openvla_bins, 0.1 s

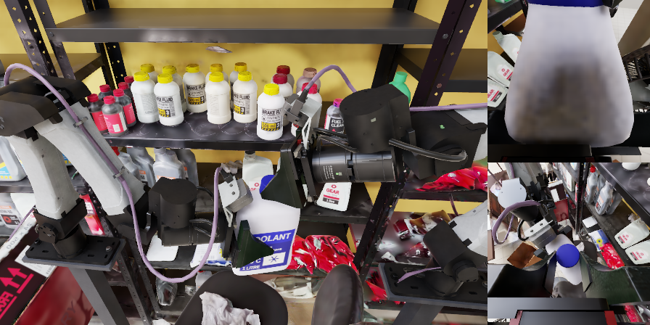R 50 39 507, -84 5 54, 45 -47 76, 41. L 40 148 583, 96 0 27, 22 57 -79, 59. Camera 460, -1 -81 -59

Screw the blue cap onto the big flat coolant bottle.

128 128 128 128 128 128 103 128 128 129 128 127 127 54
